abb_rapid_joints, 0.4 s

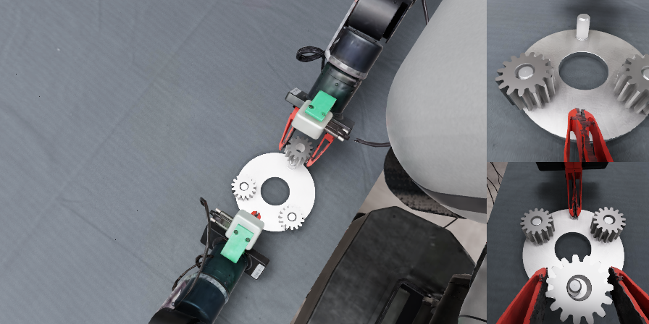R joints 1 128 -39 -42 -38 1, 229 -60 78, 1 79 -62, 100 -1 1, 42. L joints 9 129 -55 25 19 30, 233 66 17, 1 -87 -50, -100 0 -2, 0. Camera 200 150 708, 14 -22 -96, -84 -54 0
T_ROB_R: MoveAbsJ [1.2,127.9,-39.1,-42.3,-37.9,0.9], vmax, fine, tool0;
T_ROB_R: g_MoveTo 42.1;
T_ROB_L: MoveAbsJ [9.4,128.7,-55.4,25.2,19.1,30.1], vmax, fine, tool0;
T_ROB_L: g_MoveTo 0.0;

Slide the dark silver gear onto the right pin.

T_ROB_R: MoveAbsJ [-0.7,128.8,-41.0,-43.1,-37.3,-0.2], vmax, fine, tool0;
T_ROB_R: g_MoveTo 0.0;
T_ROB_L: MoveAbsJ [9.8,128.3,-55.8,25.5,20.2,30.2], vmax, fine, tool0;
